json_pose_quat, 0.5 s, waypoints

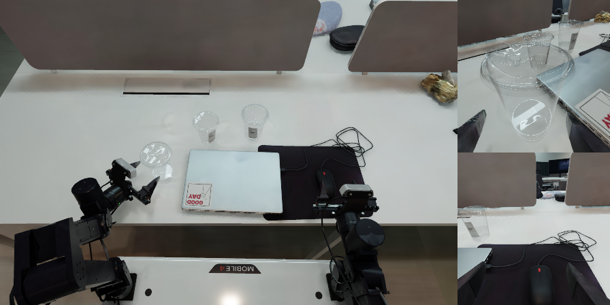R 245 -300 149, 100 -1 -7, -1 -100 -3, 88. L 311 264 101, 78 -58 -22, -59 -80 -1, 86. Camera -98 13 843, 54 0 -84, 0 -100 0
{"right": {"position": [0.245, -0.300, 0.149], "rotation": [0.008, -0.732, 0.012, -0.681], "gripper": 0.088}, "left": {"position": [0.311, 0.264, 0.101], "rotation": [0.193, 0.742, -0.247, 0.593], "gripper": 0.086}}

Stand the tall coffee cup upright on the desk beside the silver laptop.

{"left": {"position": [0.291, 0.273, 0.105], "rotation": [0.202, 0.747, -0.246, 0.583], "gripper": 0.088}}
